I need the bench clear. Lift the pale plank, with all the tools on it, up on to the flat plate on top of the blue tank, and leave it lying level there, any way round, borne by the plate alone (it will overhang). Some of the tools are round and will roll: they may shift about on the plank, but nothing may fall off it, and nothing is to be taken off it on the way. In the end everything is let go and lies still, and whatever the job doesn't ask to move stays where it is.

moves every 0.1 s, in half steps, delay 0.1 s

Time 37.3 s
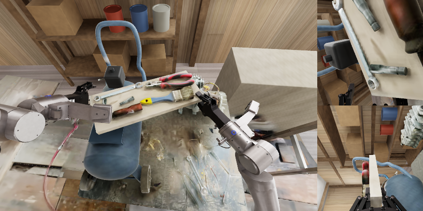C557 R532608334446500584499600500019e580652212 L436607330512571570484571431071e371573225

R457492489502494502490 L479504491
R457490489504494500490 L479504489500500498500
R457490489504494500490 L479504489
R457490489504494502490e478506506 L479504489502500498500
R457490489504494502490e476506504 L479504489
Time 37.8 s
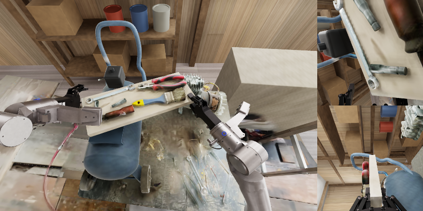C557 R524610333445500584499600499019e577653212 L428608328511570570486571431071e370581219

R459490487504494502490 L481506489500500498500
R459492485504494502490 L481506489
R459492483504494502490 L481504489
R459492481 L481504489
R459492481 L479504489
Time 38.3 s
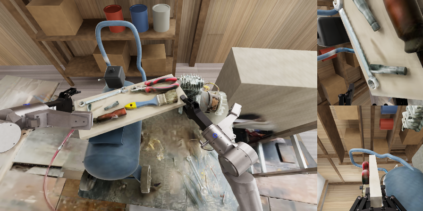C557 R518611332444500583499600499019e574654212 L422610326511570570486571431071e370588214

R457494481 L479504489
R457494481 L479506489e502510476
R461494483 L481506491e502504478
R461494481 L481508491
R461494481 L481508489
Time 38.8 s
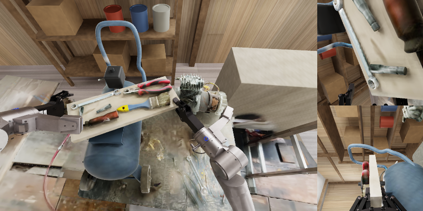C557 R511612330444500583499600500019e571654210 L415611324511570570486571431071e371593209

R458496479 L481508489
R458496479 L481508489
R458496479 L481508489
R458496479502496502490 L481508491
R458496479 L479508491e504500478
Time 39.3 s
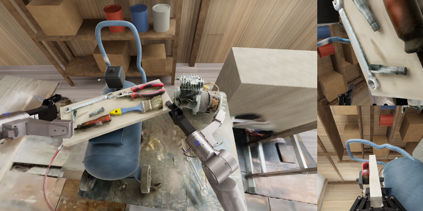C557 R503614327445500583499600500019e568654208 L408613321511570571486571431071e372597203

R460494479e504500498 L483506491e502494478
R462496479e508498499 L485510491
R465498480504496502490 L487512491498504498500
R467500482 L487512493
R469500482 L489510493
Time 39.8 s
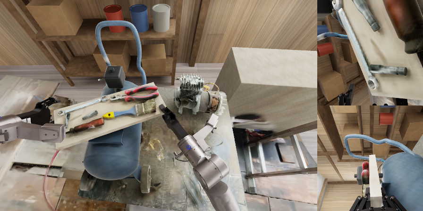C557 R498616324445499583499600500019e568654207 L402615320511570570485571431071e373598199

R469498482 L491510493
R471498484 L492508495e503488482
R473496486502498502490e508500505 L494508494e503484482
R475496486e511500507 L496508494
R479492489 L502508496
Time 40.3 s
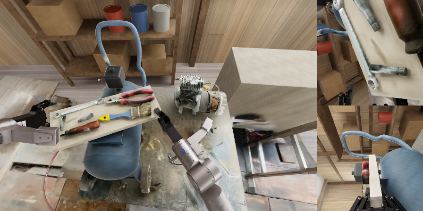C557 R493619322445500584499600499019e568654205 L398617318511571570485571431071e374597195

R483492491 L506506498
R483494491 L506508498
R483496489 L504510498
R483498489 L506510498e501486488
R483498489 L506508498e501484488
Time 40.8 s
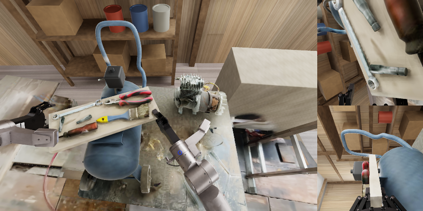C557 R492620322445500584499600500019e568654206 L396618318511570570485571431071e374597194

R485496491e508500505 L506508496
R487496491e510500505 L506508498
R487496493 L508508499
R487496493 L506508500
R489498493 L506510500
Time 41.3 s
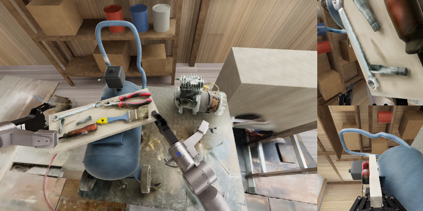C557 R491622321445500584499600500019e570654205 L396620317511571570485571431071e374596192

R489496491 L506510500
R493496492 L504510498
R495496492500496500490 L502508498e501488492
R498498494 L502508498e499486492
R496496494 L502508498
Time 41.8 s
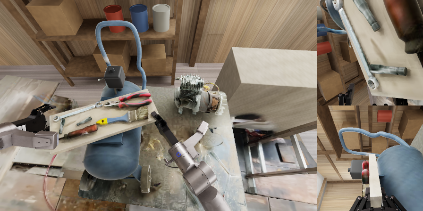C557 R491622321444500583499600500019e570654205 L396621317512570570485571432071e375595191

R496496496 L502508498
R496496496 L502506498
R496498496 L502506498
R496498496 L502506498
R496496496 L502506498
R498498496 L500504500
R498498498
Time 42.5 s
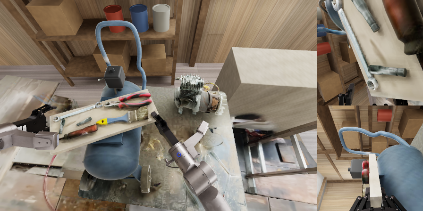C557 R491622320444500583499600500019e570654205 L396622317513570570485571431071e375594191

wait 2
R500500500500500498514 L494500496
R502500502498500498512 L485500493
R504498504500502498527 L479500491
R509500507500504498520 L475498492
R516500505500504498524 L475492492
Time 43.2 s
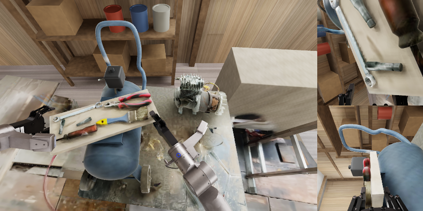C557 R490621319443500582499600500045e571654205 L393622316513570570485571431071e375595190

R524500500500502498515 L473488492
R522504502498502498508 L482490495
R524508504 L486488495e501490492
R526508506 L488484495e501488492
R530510506 L486484495
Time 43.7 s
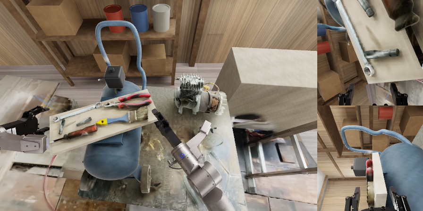C557 R493620319442499582498600500059e573653204 L390619314513570570485571431071e376594188

R528508506 L488486497
R526508506 L488486497
R524508504 L488486497
R518508505 L492488499
R517508507 L494488500
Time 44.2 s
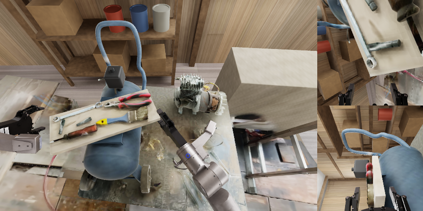C557 R497619318442499582499600500059e575652203 L388617313513571570485571431071e376593188

R519508507 L494488498e500488496
R521508507 L494488498e500486496
R521510507 L494492498
R519508507 L494492500
R519508507 L496490500
